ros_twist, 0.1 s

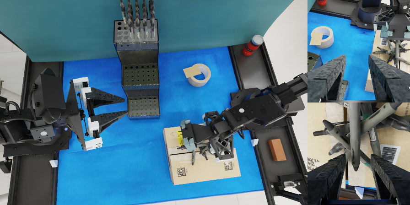R -132 -185 171, -21 0 -98, 98 3 -21, 30. L -34 82 400, 18 -92 -34, -97 -22 6, 26. Camera -146 18 779, 29 -3 -96, -11 -99 0

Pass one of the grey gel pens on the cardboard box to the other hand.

right_twist: {linear: {x: -0.015, y: 0.001, z: -0.009}, angular: {x: 0.00, y: 0.08, z: 0.00}}
right_gripper: {position: 0.000}
left_twist: {linear: {x: 0.000, y: 0.000, z: 0.000}, angular: {x: 0.00, y: 0.00, z: 0.00}}
left_gripper: {position: 0.027}
